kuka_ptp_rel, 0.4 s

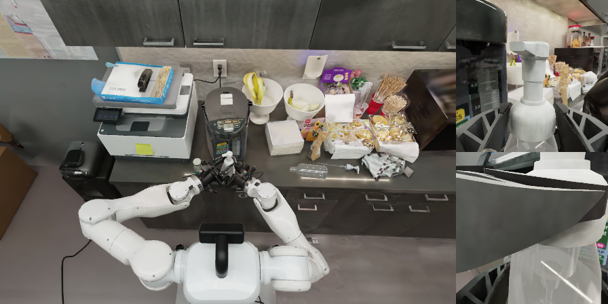R joints -80 -60 65 -117 32 30 13, 481 21 140, 66 73 -17, 74 -67 -2, 50. L joints 8 -29 16 -122 -73 -18 14, 459 -8 209, 64 -77 1, -77 -64 1, 42. Camera -174 -25 1209, 57 2 -82, 2 -100 -1

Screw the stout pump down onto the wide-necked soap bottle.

R: PTP_REL {A1 10.31, A2 4.42, A3 -2.54, A4 11.98, A5 3.40, A6 -5.54, A7 21.81}
R: GRIP(28.5)
L: PTP_REL {A1 -1.89, A2 -1.91, A3 -0.75, A4 14.17, A5 -6.28, A6 -1.31, A7 -30.15}
L: GRIP(39.0)
